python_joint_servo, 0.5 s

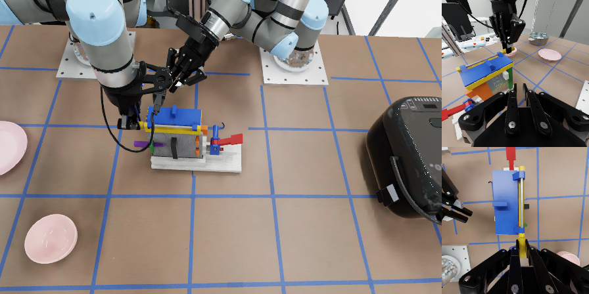R joints 103 -89 107 -108 -90 -75, 441 -142 224, 0 -1 -100, 100 -5 0, 16. L joints -128 -97 -145 29 85 3, 306 -67 202, 59 -59 -55, -70 -71 1, 18. Camera 826 17 823, -47 7 -88, 2 100 7
right.servo_j([1.790, -1.559, 1.862, -1.879, -1.569, -1.305])
right.gripper.move(0.016)
left.servo_j([-2.232, -1.685, -2.539, 0.510, 1.476, 0.052])
left.gripper.move(0.018)

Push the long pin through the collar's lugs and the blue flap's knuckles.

right.servo_j([1.799, -1.553, 1.855, -1.876, -1.571, -1.295])
right.gripper.move(0.003)
left.gripper.move(0.019)
